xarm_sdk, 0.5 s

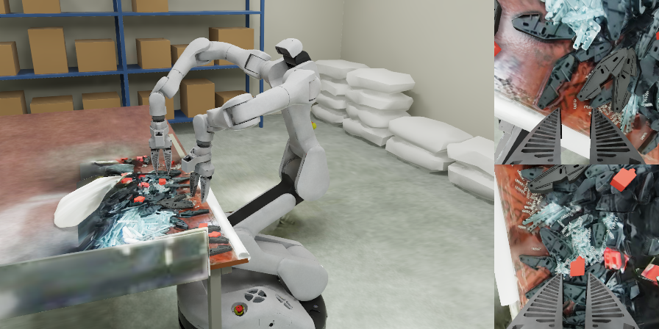R 328 -302 80, -1 1 -100, 98 -19 -1, 41. L 230 -31 51, 8 -15 -98, 49 -86 17, 52. Base. Camera 636 1673 828, -32 -88 -34, -94 34 0
right.set_servo_cartesian([327.9, -302.1, 79.8, -179.5, -0.2, 79.1])
right.set_gripper_position(292)
left.set_servo_cartesian([230.0, -31.2, 50.8, 170.0, 0.3, 29.5])
left.set_gripper_position(372)
base.move(0.0, 0.0, 0.0)

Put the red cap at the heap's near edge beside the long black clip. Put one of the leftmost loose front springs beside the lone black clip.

right.set_servo_cartesian([329.8, -303.2, 81.2, -179.8, -0.2, 79.1])
right.set_gripper_position(291)
left.set_servo_cartesian([232.0, -30.9, 50.7, 169.9, 0.2, 29.6])
left.set_gripper_position(370)
